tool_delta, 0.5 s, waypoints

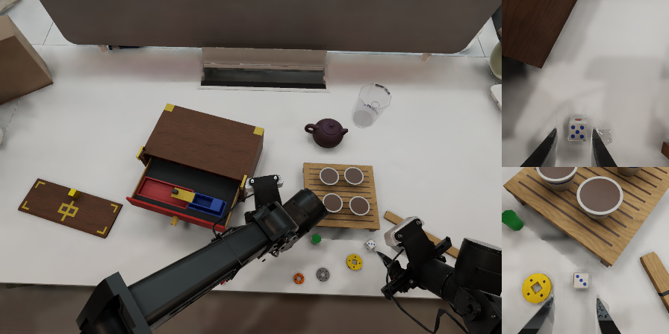R 292 687 137, -37 74 56, 83 0 56, 34. L 37 708 210, -7 91 41, 99 0 17, 26. Camera 750, 0 90 44, 100 0 0

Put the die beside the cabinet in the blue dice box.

R500500501499500501501 L493502517499496502501
